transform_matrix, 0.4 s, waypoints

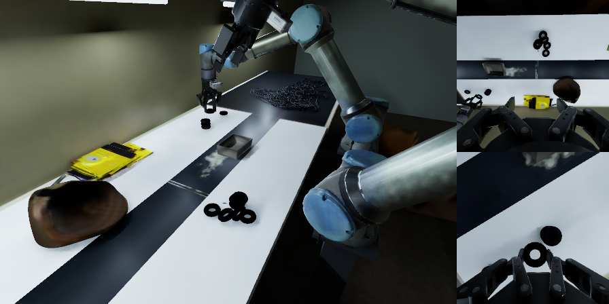R 738 -187 83, 0 0 -100, 51 86 0, 48. L 367 313 420, 47 -2 -88, 1 100 -2, 87. Camera 67 858 536, 41 -76 -50, -88 -47 0
right matrix: -0.862 0.508 0.002 0.738 0.508 0.862 0.001 -0.187 -0.001 0.001 -1.000 0.083; gripper: 0.048
left matrix: -0.883 0.014 0.469 0.367 0.005 1.000 -0.021 0.313 -0.469 -0.016 -0.883 0.420; gripper: 0.087

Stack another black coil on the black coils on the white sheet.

right matrix: -0.965 0.264 0.001 0.733 0.264 0.965 -0.005 -0.131 -0.002 -0.005 -1.000 0.082; gripper: 0.030
